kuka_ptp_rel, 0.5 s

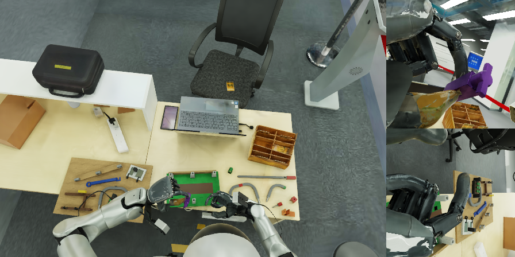R joints -22 -11 29 -77 -10 46 -15, 272 -30 214, -57 81 15, 82 56 10, 35, tips 26 107 127, 18 148 136, 2 107 74, -19 110 78, -39 109 74. L joints -45 41 -66 -109 -18 25 -25, 283 68 332, 3 -88 -47, -52 39 -76, 15, tips 56 -118 110, 56 -141 128, 28 -105 68, 7 -114 72, -12 -119 68. Camera 74 43 1320, 46 1 -89, 5 -100 1

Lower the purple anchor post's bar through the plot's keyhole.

R: PTP_REL {A1 -4.82, A2 5.26, A3 -0.19, A4 11.84, A5 -19.00, A6 10.63, A7 8.13}
R: GRIP(32.8)
L: PTP_REL {A1 11.53, A2 -16.00, A3 5.31, A4 6.39, A5 -1.35, A6 4.10, A7 -2.61}
L: GRIP(0.0)
